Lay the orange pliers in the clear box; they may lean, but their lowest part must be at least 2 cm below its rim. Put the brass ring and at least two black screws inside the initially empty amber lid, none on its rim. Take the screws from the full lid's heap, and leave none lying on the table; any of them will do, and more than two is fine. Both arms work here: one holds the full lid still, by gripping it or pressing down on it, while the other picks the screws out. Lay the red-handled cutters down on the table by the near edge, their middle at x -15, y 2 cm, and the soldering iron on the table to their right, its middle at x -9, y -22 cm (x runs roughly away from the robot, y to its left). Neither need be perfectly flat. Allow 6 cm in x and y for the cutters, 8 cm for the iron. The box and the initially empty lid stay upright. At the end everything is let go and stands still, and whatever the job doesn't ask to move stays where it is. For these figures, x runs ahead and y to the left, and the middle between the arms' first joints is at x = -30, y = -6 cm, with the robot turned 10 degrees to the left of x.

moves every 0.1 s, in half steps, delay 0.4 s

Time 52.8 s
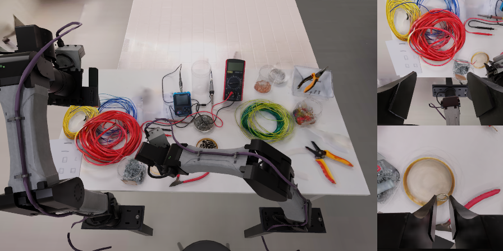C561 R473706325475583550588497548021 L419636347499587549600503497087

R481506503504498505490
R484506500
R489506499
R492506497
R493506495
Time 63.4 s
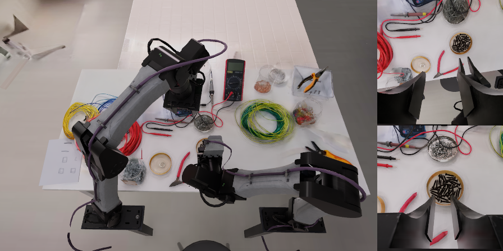C561 R512695333496535594600503503027 L495659352510595529598496481056

R510522502498502489500 L546558489484502500500
R507512502499500493500 L546564486481502503500
R505504503 L536554487484502503500
R505502503 L537568484481502506500
L533574480480504507500
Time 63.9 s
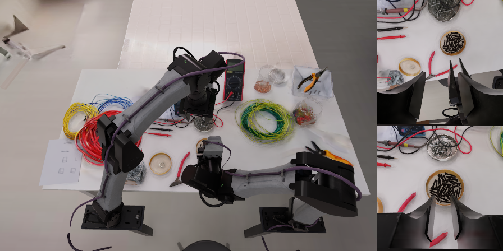C561 R512697334497535594600500503027 L504669350508598520598496478056

L528562484483502504500
L525570481481502506500
L521572479480502507500
L519574479481502509500
L514574477482500510500
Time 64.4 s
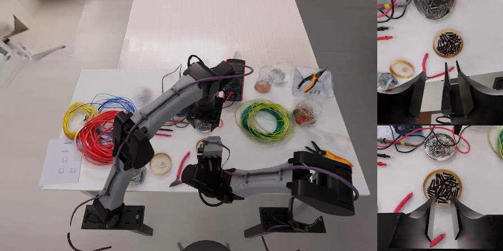C561 R513698334498535594600498503027 L509680348505599512597498477056

L510566475484500509500
L506556476487500509500
L504550478488498508500
L503548479488498508500
L501540480490498506500
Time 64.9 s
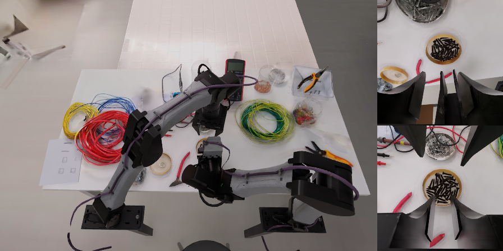C561 R513698334498535594600498503027 L513690347502600505597499475056

L500540482490498506500
L500540482491498505500
L499542480490498506500
L501542480491500505500
L503532482493500504500
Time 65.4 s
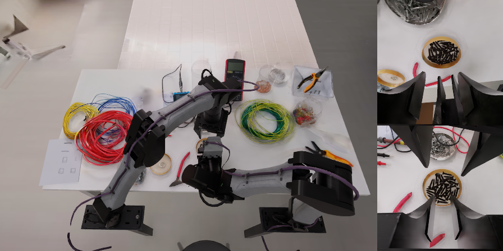C561 R513698334498535594600498503027 L514695346501600503597500475056

L500530482491500505500
L498524483491498505500
L497520484491498505500
L497520484491498505500
L497520484491498505500
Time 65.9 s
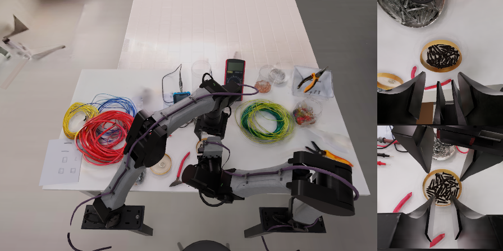C561 R513698334498535594600498503027 L514698345500600502597500475056

L497520484492500507500
L495518485494500505500
L494510490495500504500
L495502494
L498496501
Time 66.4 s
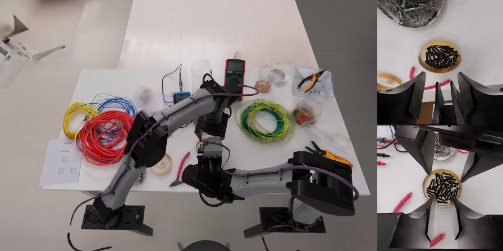C561 R513698334498535594600498503026 L514700345500600501597500475056

L498496501
L498496501
L498496501
L498496501
L498496501
L498496501
L498496501
L498496501
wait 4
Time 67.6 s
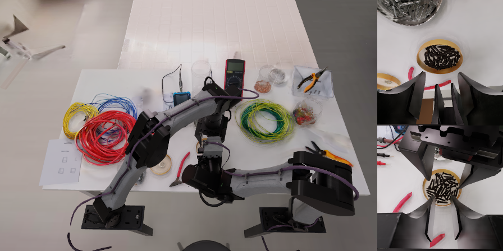C561 R513698334498535594600498503026 L514702343498600499597502475056

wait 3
R497506503 L499504498
R498512507 L498510494500504500500
R498520507 L495518491
R497528505 L494524490
R496532501 L498524494
R496532501 L507518502506504495500
R496530501 L510516505506504492500
R496528501 L511516506506504492500
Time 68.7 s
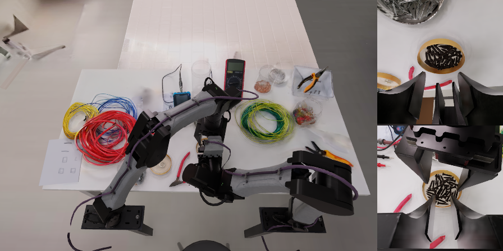C561 R513699335498535594600499502026 L513703342496600497597503475056

R496526501 L510516505508504493500
R496526501 L510514505506504492500
R497520500 L508510503506504495500
R498520501 L508508503506504495500
R500522500 L508510503506504495500
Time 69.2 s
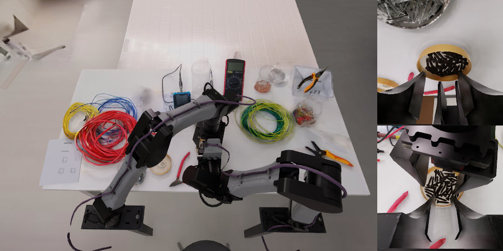C561 R513704335498535594600499502026 L512708341495600496597504475056

R502522499 L507514502506504495500
R503520497499500493500 L507518502505502496500
R505520496498498491500 L507516502505504496500
R505520496498498491500 L507516502505504496500
R505520496498498491500 L507516502505504496500
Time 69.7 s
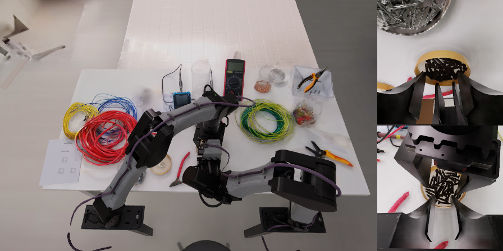C561 R512705335498534594600502502026 L512710341496600497597503475056

R505520496498498491500 L507516502505504496500
R506518495498498491500 L506516500505504496500
R505518493496498490500 L504516502505504496500
R505518493495498491500 L506516500
R506516495495498491500 L507516502
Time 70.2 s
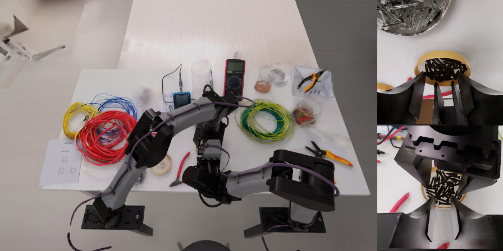C561 R512705336498533594600502501026 L512710341496600497597503475056

R506516495495498491500 L507516502
R506516495495498491500 L504516502503504497494
R506516495495498491500 L507516502503504497494
R506516495495498491500 L504516502503502497490
R506516495495498491500 L501516502504502499493
R506516495495496491500 L500516503504502499490
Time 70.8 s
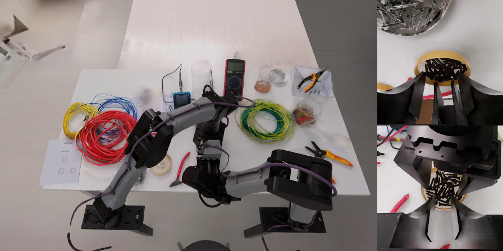C561 R512706336499532595600502501026 L512710341497600497597502475055

R506516495495496491500 L500516503504502502493
R505516493495496491500 L498516504504502502490
R506518492495496491500 L498516504504502502493
R505516493493498492500 L498516504504502502489
R506516495493498492500 L497518505504502502491
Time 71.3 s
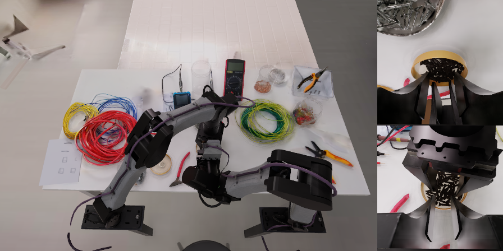C561 R512706336499532595600502501026 L513710341499600497597500475039

R506516495493498492500 L497518505504502502488
R506516495493498492500 L494520505505502503491
R505516493493498492500 L494520505505502503486
R505516493493498492500 L494520505504502505487
R505516493493498492500 L492522507504502505484
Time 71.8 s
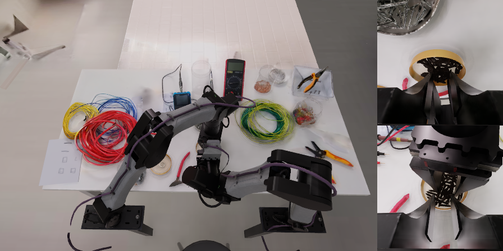C561 R512706336499532595600502501026 L514710341500600497597499475028

R506516495493498492500 L494524505504502505493
R505516493493498492500 L494522505504502505488
R505516493493498492500 L493522504503502503490
R505516493493498492500 L493522504503502503491
R506516495493498492500 L493522504503502503491
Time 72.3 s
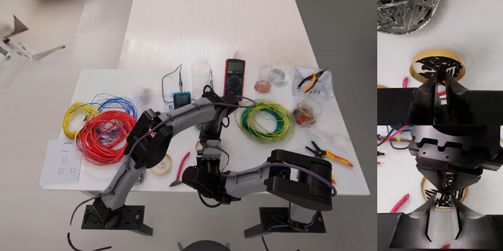C561 R512706336499532595600502501026 L514710341500600497597499475011

R506516495493498492500 L493522504502502506492
R505516493493498492500 L493510504
R505516493493498492500 L492496507
R505516493493498492500 L494478508
R506516495493498492500 L495458510
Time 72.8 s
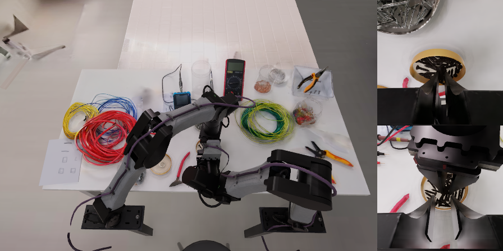C561 R512706336499532595600502501026 L514710341500600497597499475010

R505516493493498492500 L495444510
R505516493493498492500 L492436507
R505516493493498492500 L484448500498502507492
R506516495493498492500 L480458496497502508492
R506516495493498492500 L479476494495502510492
R505516493493498492500 L483484496497502508492
R505516493493498492500 L486492499498502507492
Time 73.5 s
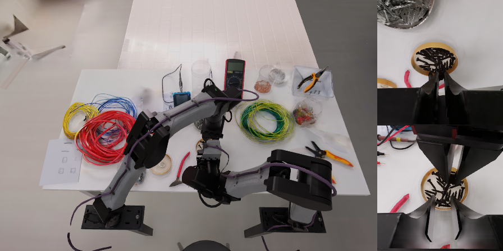C561 R512706336499532595600502501026 L516700343503600500597497475009

R505516493493498492500 L486496499498502507492
R505516493493498492500 L487496501500502506492
R505516493493498492500 L490496501
R506516495493498492500 L491496502
R506516495493498492500 L494496502
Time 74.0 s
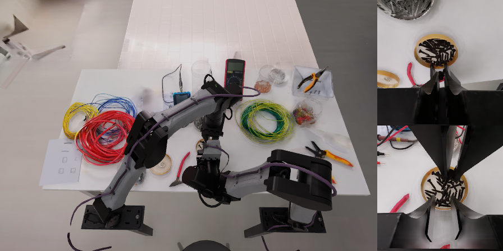C561 R512706336499532595600502501026 L515698342501600499597499474009

R506516495493498492500 L496498501
R506516492493498492500
R505516493493498492500
R505516493493498492500
R506516495493498492500
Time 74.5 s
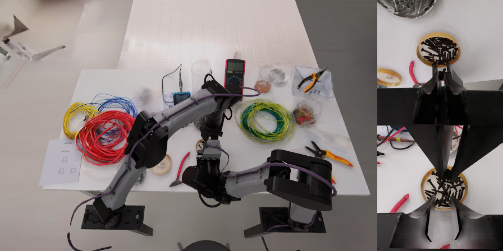C561 R512706336499532595600502501026 L514697342499600498596501473009

R505516493493498492500
R505516493493498492500
R505516493493498492500 L484500503500502500493
R506516495493498492500 L469500503501504502492
R506516495493498492500 L440500504501508504493
R505516493493498492500 L420492511505512503493
R505516493493496492500 L415472521513514497493
R505516493493498492500 L419462525516516491493
R505516493493498492500 L447464525518514490493
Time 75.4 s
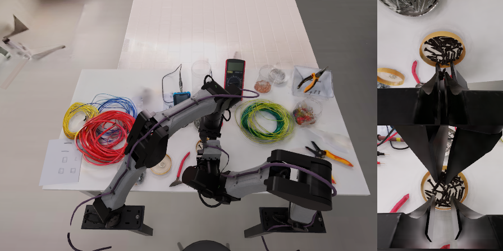C561 R512706336499532595600502501026 L509701340493600495596505471009

R505516493493498492500 L449472515516516491493
R505516493493498492500 L441482506515516495493
R506516495493498492500 L431482491513516497493
R506516495493498492500 L433478490515516495493
R506516495493498492500 L443476483515516495493
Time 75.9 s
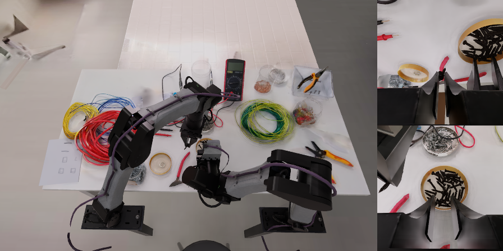C561 R512706336499532595600502501026 L494700342490599496593508465009

R506516492493496492500 L449478475515516495493
R505516493493496492500 L454482468515514495493
R505516493493498492500 L453484464513514497493
R505516493493498492500 L461490467513514497493
R505516493493496492500 L465496472513512497493
